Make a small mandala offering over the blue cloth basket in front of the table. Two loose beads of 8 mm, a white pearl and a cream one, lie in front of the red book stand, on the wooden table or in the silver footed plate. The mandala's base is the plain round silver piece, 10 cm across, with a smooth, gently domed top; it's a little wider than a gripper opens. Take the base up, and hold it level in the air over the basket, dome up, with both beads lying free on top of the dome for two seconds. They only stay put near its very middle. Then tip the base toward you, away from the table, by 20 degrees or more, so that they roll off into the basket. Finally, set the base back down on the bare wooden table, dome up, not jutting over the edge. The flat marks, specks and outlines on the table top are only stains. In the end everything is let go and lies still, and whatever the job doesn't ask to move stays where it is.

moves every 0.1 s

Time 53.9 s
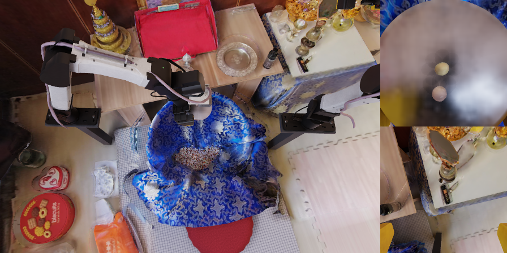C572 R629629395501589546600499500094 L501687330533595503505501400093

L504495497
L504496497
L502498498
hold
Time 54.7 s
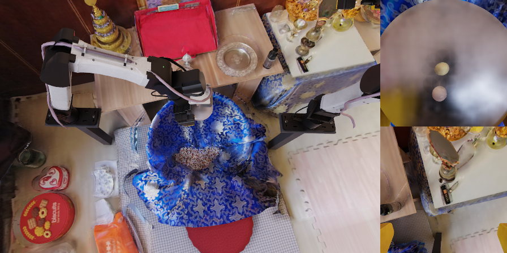C572 R629629395501589546600499500094 L502686330534594501504500400093

hold
hold
hold
hold
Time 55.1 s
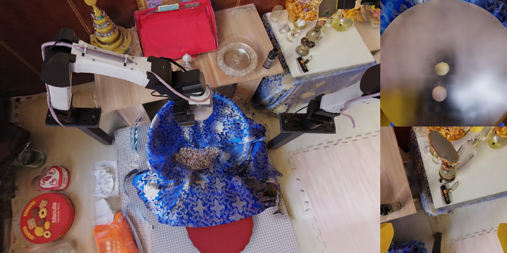C572 R629629395501589546600499500094 L502686330533594501504500400093

hold
hold
hold
hold
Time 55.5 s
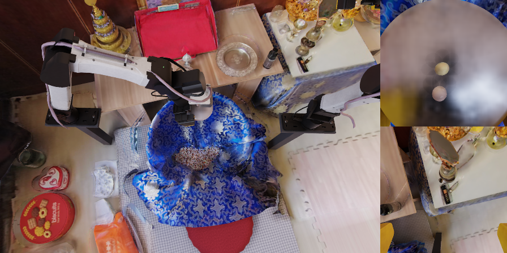C572 R629629395501589546600499500094 L502686330533594501504500400093

hold
hold
hold
hold
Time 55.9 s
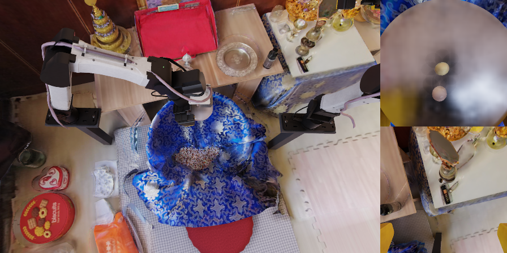C572 R629629395501589546600499500094 L502686330533594501504500400093

hold
hold
hold
hold
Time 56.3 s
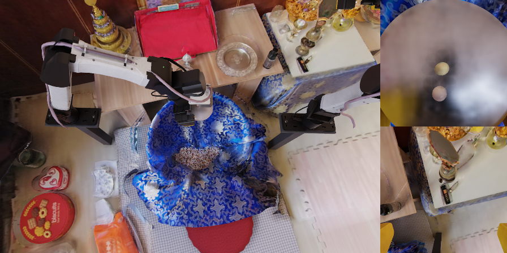C572 R629629395501589546600499500094 L502686330533594501504500400093

hold
hold
hold
hold
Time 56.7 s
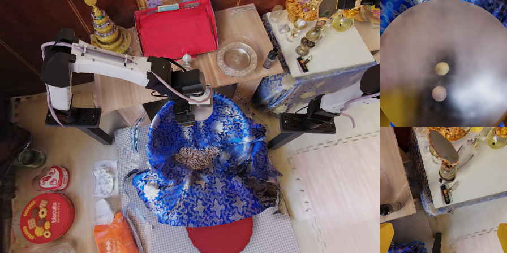C572 R629629395501589546600499500094 L502686330533594501504500400093

L500500501504500501500
L500499501508500502500
L500499503516500503500
L500498507522500504500
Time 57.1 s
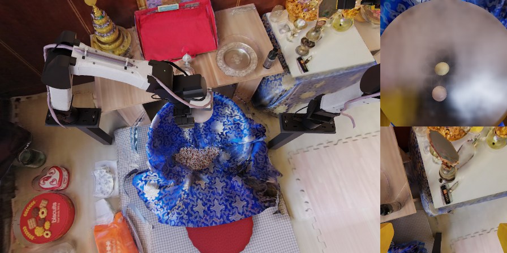C572 R629629395501589546600499500094 L502686328531595507502506400093

L500498511526499504500
L500497515528498504500
L499496517530497504500
L499495518531497504500
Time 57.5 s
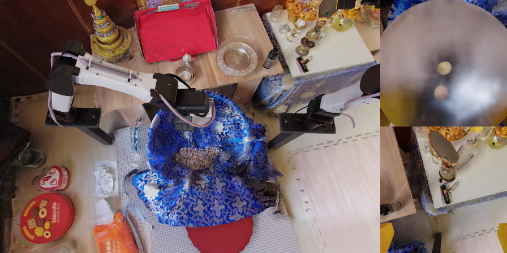C572 R629629395501589546600499500094 L502687328526592529498530405093

L500495517527497503500
L500494517523497502500
L500493516517496500500
L500493514512497499500
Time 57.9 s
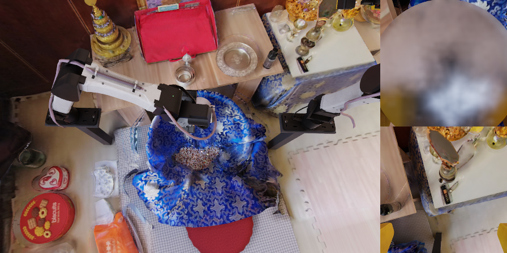C572 R629629395501589546600499500094 L502687329523587544496546411093

L500494512508497498500
L500495510506497499500
L499496508505497499500
L500496508504497499500
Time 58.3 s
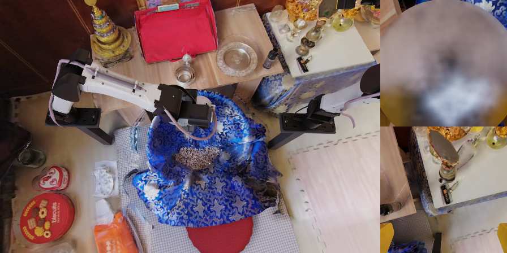C572 R629629395501589546600499500094 L502686330524585547496549413093

L499497508504497499500
L499498508504497499500
L499498508504497499500
L499498508504497499500
L499498508504497499500
L499498508504497499500
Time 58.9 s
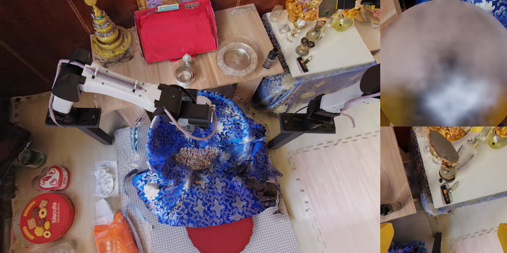C572 R629629395501589546600499500094 L502686330524585547496549413093

L499498508504497499500
L499499507504498499500
L499499505503498499500
L499500504
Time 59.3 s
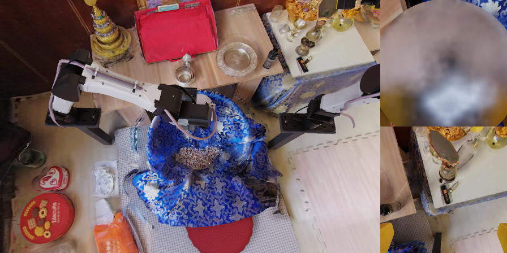C572 R629629395501589546600499500094 L502685331524584549498551414093

L499501502
L499501502
L499501502
L499502501
L499502501
L499502501
L499501501
L499502501
L499502501
L499502501
L499502501
L495502503499498500500
L491502504498497499500
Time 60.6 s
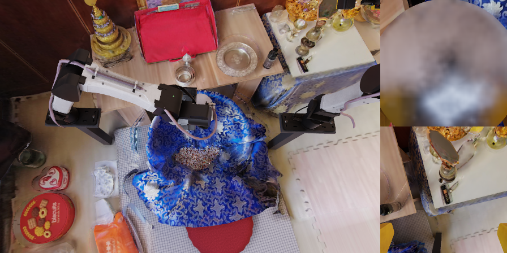C572 R629629395501589546600499500094 L502685332524583550499552415093

L479502508496494498500
L468500511495491496500
L460491515492488493500
L460483517491486490500
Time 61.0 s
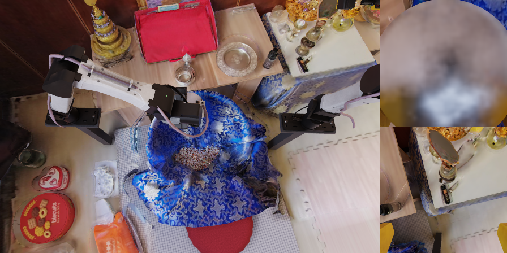C572 R629629395501589546600499500094 L492689335519585550506550413093

L464483515491487490500
L463488513490486490500
L460493512490486491500
L460494512490487492500
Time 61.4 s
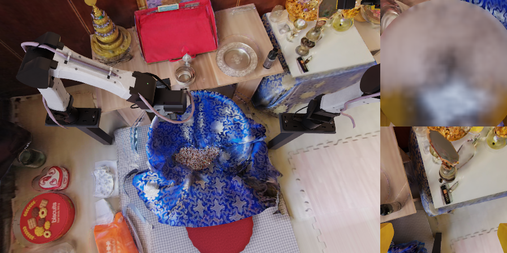C572 R629629395501589546600499500094 L480687341519586547522543412093

L460493512489486491500
L460493512489486491500
L460495511490487492500
L461496511490487491500
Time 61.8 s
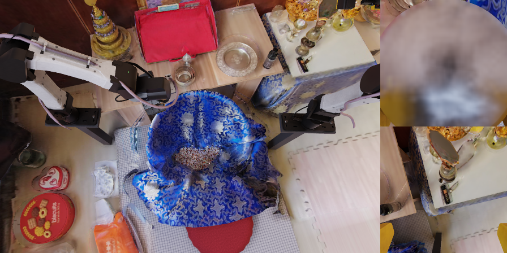C572 R629629395501589546600499500094 L467686346518589543537534414093

L459497511489487491500
L460497511489487492500
L461498510490488492500
L461499509490488492500
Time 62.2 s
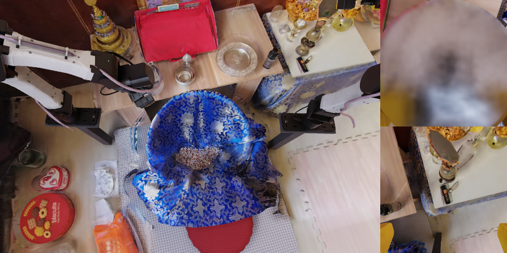C572 R629629395501589546600499500094 L455685351518591538552524418093

L461501508490489492500
L461500508489488492500
L461501508489489492500
L462502507489490493500
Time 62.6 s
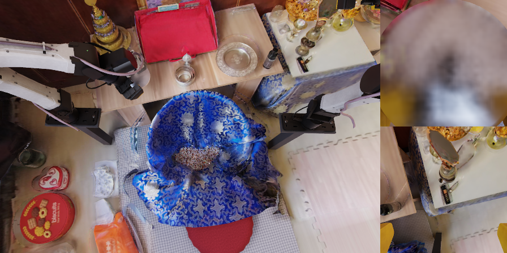C572 R629629395501589546600499500094 L443684357519592534567514427093

L462510505490491494500
L463517503490492494500
L466521502490494495500
L480523498492498495500
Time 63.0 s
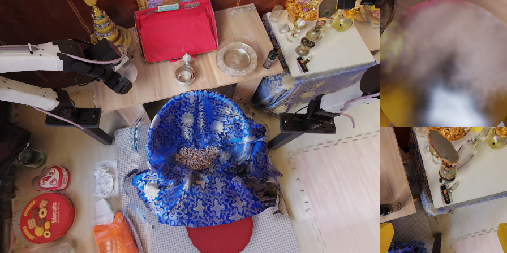C572 R629629395501589546600499500094 L431688361518593531577506436093

L492524495495502496500
L498524491496505497500
L497521492496504498500
L496517492496503500500
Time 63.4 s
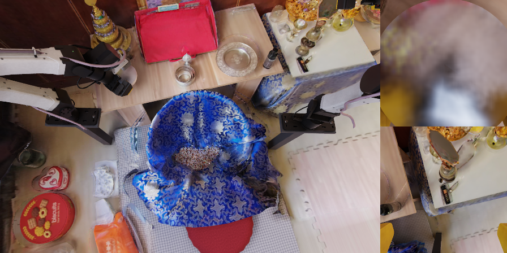C572 R629629395501589546600499500094 L430695362521593529577503437093

L497516493496503500500
L498514494497503499500
L497515493497503499500
L497515493496503500500
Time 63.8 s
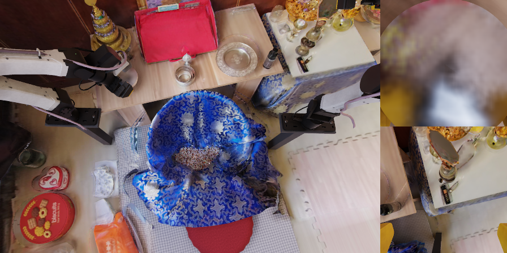C572 R629629395501589546600499500094 L430698362521593529577502437093

L497512493496503500500
L497511493497503500500
L497511493497503499500
L497510493497503499500
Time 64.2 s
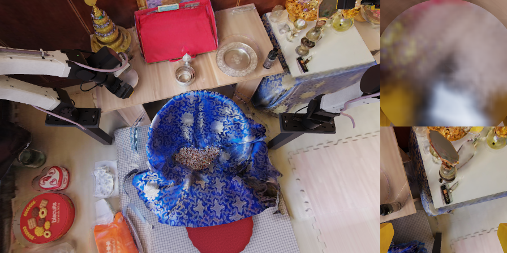C572 R629629395501589546600499500094 L430700362521593529577502436093

L497508493497503500500
L498506494497503499500
L498505494497503499500
L498505494497503499500
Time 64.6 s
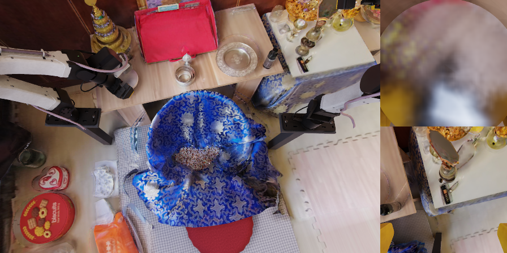C572 R629629395501589546600499500094 L430700362521594529577502436093

L498505493497503499500
L498505493497502499500
L498505494497502499500
L498505494497502499500
L498505493497502499500
L498505494497502499500
L498505494497502499500
L498505494497502499500
L498505494497502499500
L498505494497502499500
L498504494498502500500
L499502496
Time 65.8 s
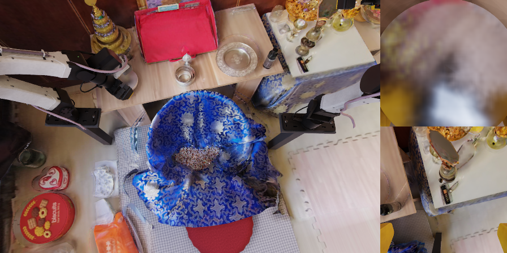C572 R629629395501589546600499500094 L429701361521594527577501436093

L500501497
L500501498
L500501497
L500501498
L500501498
L500501498
L499501498
L499501498
L499501498499501500514
L499501498
L499501498
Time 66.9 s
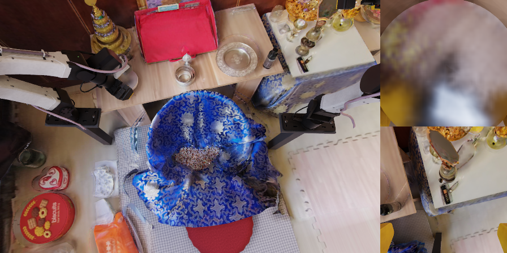C572 R629629395501589546600499500094 L429701361521594526576501435094

hold
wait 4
L497498496
L494495493
L490488488
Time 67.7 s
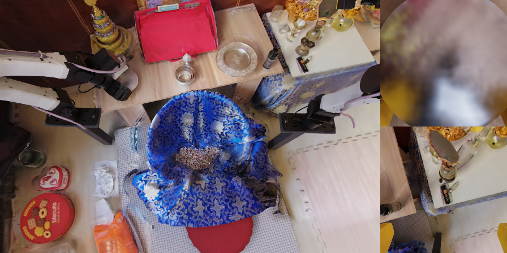C572 R629629395501589546600499500094 L427700359521594526576501435094

L488482484
L490468483
L492457485
L499449492503499496500
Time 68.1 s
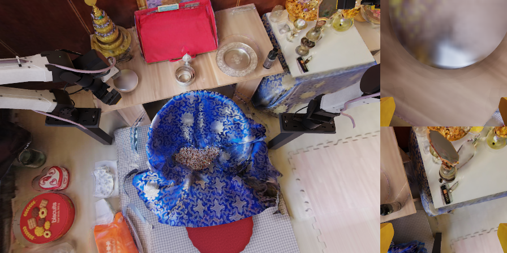C572 R629629395501589546600499500094 L420693351518596522575501434094

L506445498505498494500
L505457500505498495500
L504468502504498496500
L504479504504498497500
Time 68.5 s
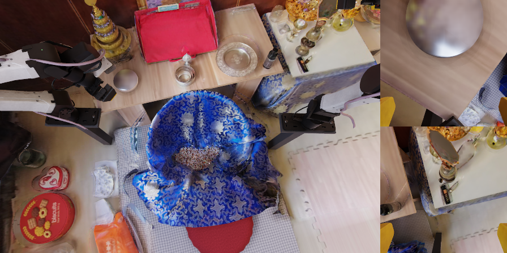C572 R629629395501589546600499500094 L420682350521595523575500434094

L505485504503498498500
L505488504503498498500
L504488504503498498500
L504488504503498498500
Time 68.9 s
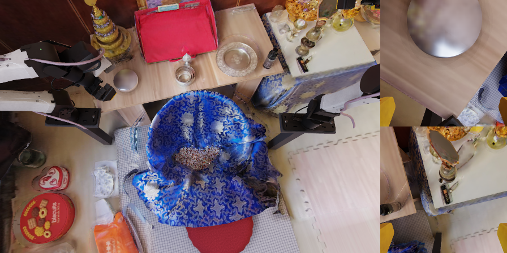C572 R629629395501589546600499500094 L420682350521595523575500434094

L504488504503499498500
L504488504503499498500
L504488505503499498500
L504489505503499498500
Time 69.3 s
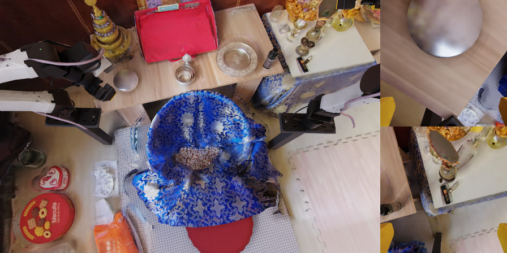C572 R629629395501589546600499500094 L420682350521595523575500434094

L504489504503499499500
L505489504503499499500
L504488505503498498500
L505488504503499498500
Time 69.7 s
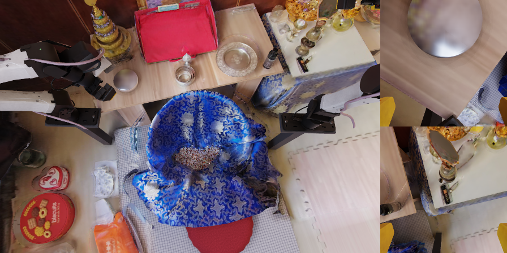C572 R629629395501589546600499500094 L420682350521595523575500434094

L505488504503499498500
L504488504503499498500
L505488504503499498500
L505488504503499498500
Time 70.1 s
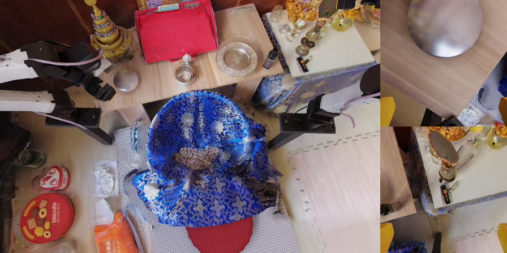C572 R629629395501589546600499500094 L420682350521595523575500434094

L504488504503499498500
L505488504503499498500
L505488504503499498500
L504488504503499498500
L504488504503499498500
L505489504503499498500
L505489504503499499500
L504489504503499499500
L505488504503499498500
L505488505503499498500
L504488505503499498500
L504488505503499498500
L505488504503498498500
L505488504503499498500
L504488505503498498500
L504488505503499498500
L505488505503499498500
L505488504503499498500
done
